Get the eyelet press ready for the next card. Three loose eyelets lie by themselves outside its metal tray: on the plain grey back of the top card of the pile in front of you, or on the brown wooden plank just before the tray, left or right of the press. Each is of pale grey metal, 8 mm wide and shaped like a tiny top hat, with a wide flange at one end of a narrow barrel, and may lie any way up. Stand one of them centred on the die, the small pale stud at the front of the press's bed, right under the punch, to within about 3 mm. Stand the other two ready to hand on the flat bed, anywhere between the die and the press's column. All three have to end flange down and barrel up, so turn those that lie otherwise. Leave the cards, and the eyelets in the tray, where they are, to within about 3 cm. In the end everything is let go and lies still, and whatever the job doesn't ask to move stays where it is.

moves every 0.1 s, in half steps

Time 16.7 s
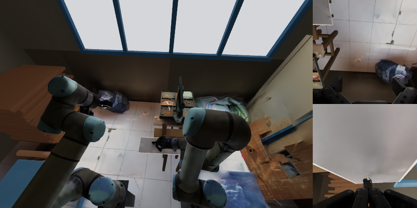C547 R493721352417550525471500404001 L422632368503588547400501504087

hold
hold
hold
R500498500496500485514
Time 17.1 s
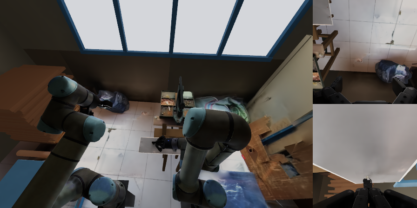C547 R493721352417551524471499404001 L422632368503588547400501504087

R498498502492500471500
R498496502490500458506
R498498502489500460494
R498496500489500460500
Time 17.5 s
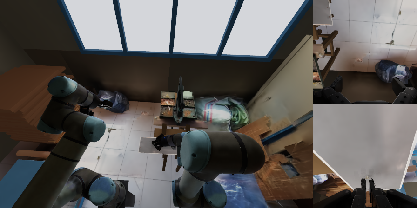C547 R493721352432570521471500404008 L422632368503588547400501504087

R498498500489500460500
R498498500487500460507
R500498502487500460507
R500496502487500460510
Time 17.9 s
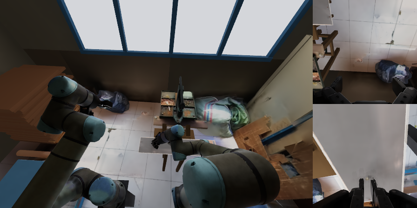C547 R493721352452586515471500404014 L422632368503588547400501504087

R500498500489500460500
R500498500493500475500
R498500500497500490500
hold
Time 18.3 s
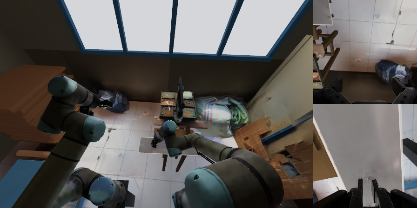C547 R493720352464593511471500404018 L422632368503588547400501504087

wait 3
R502500500504498515500
R502498498510498532500
R506498499512500542500
R504498499512502544500
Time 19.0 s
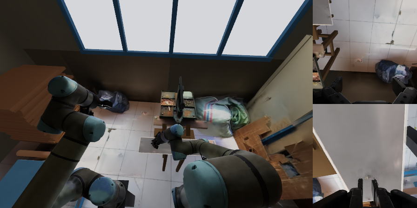C547 R493720352447584516471500404018 L422632368503588547400501504087

R506500499512500542500
R506500497512500544500
R506500497514500542500
R506500499512500544500
